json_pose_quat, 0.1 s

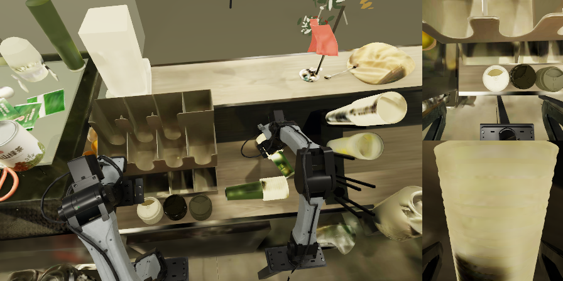R 451 -266 57, 26 -8 -96, 35 -92 17, 98. L 189 298 325, 49 2 -87, 1 -100 -2, 98. Camera -101 48 962, 57 -3 -82, -9 -100 -2
{"right": {"position": [0.451, -0.266, 0.057], "rotation": [0.065, 0.972, 0.190, 0.123], "gripper": 0.098}, "left": {"position": [0.189, 0.298, 0.325], "rotation": [0.009, -0.967, -0.002, -0.255], "gripper": 0.098}}

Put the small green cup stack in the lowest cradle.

{"right": {"position": [0.452, -0.271, 0.040], "rotation": [0.068, 0.972, 0.191, 0.120]}}
